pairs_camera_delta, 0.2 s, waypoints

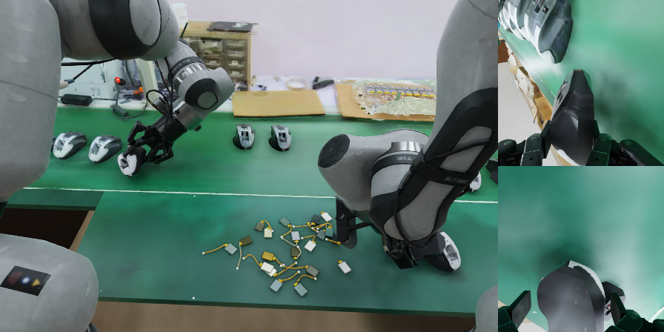R 363 181 713, 63 59 51, 17 -74 65, 89. L -329 -21 894, -78 62 11, 56 60 57, 46. Camera 647, 0 -73 -68

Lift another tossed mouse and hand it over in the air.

R: position x=+7 y=+9 z=+8 rotation rx=+1.1 ry=+0.6 rz=+0.2 grip=+1 | L: position x=+0 y=+0 z=+8 rotation rx=+0.3 ry=+1.8 rz=-0.4 grip=-35
